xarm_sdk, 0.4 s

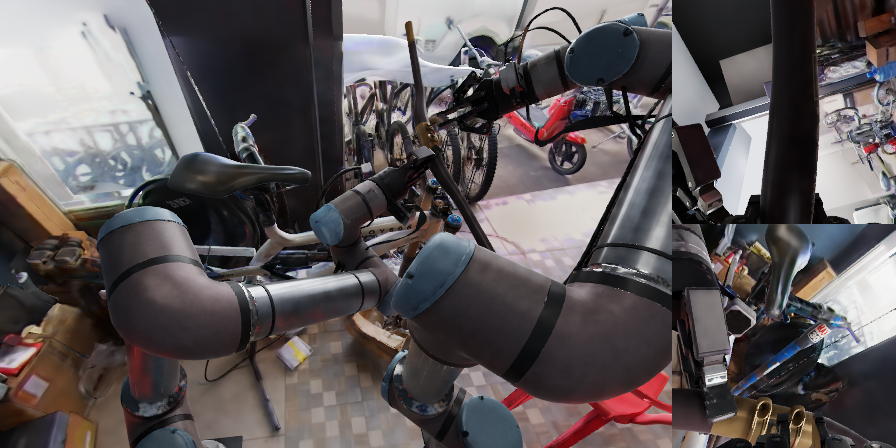R 519 -309 1489, 43 69 -59, 76 9 65, 19. L 484 -286 1416, 52 -85 13, 32 5 -95, 36. Camera -109 -28 1841, 69 -3 -72, -9 -100 -3
right.set_servo_cartesian([519.5, -309.2, 1489.0, 132.3, -28.8, 124.6])
right.set_gripper_position(180)
left.set_servo_cartesian([484.2, -285.9, 1416.3, -82.4, 17.5, -146.3])
left.set_gripper_position(346)

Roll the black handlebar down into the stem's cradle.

right.set_servo_cartesian([532.8, -345.3, 1464.4, 106.6, -6.4, 147.0])
right.set_gripper_position(542)
left.set_servo_cartesian([473.3, -301.9, 1400.3, -63.1, 9.9, -148.4])
left.set_gripper_position(0)
